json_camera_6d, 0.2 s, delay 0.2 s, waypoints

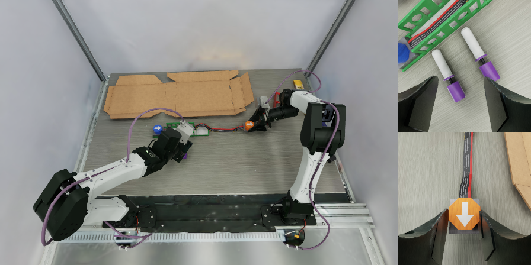R 235 -35 933, -90 22 38, 0 -86 51, 38. L -99 58 866, 26 -26 93, 81 58 -6, 64. Camera 853, -2 -50 -87
{"right": {"position": [0.235, -0.035, 0.933], "rotation": [-0.445, -0.462, -0.767, 0.005, -0.858, 0.514], "gripper": 0.038}, "left": {"position": [-0.099, 0.058, 0.866], "rotation": [0.519, -0.773, -0.364, 0.815, 0.576, -0.061], "gripper": 0.064}}

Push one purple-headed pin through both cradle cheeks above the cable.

{"right": {"position": [0.235, -0.035, 0.933], "rotation": [-0.446, -0.457, -0.770, 0.003, -0.860, 0.510], "gripper": 0.000}, "left": {"position": [-0.078, 0.067, 0.871], "rotation": [0.170, -0.849, -0.501, 0.979, 0.203, -0.012], "gripper": 0.046}}
